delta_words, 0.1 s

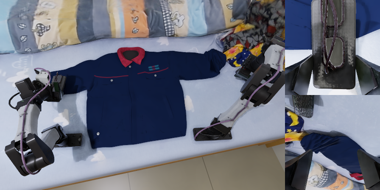R 549 819 555, 4 99 12, -61 12 -78, 87. L -490 858 438, 5 65 76, 100 1 -7, 76. Camera 964, 0 90 44, 100 0 0

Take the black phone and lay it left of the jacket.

R right 64 down 30 away 4 tipnear 3 cw 12 open 1 L left 45 down 10 near 47 tipright 1 close 41
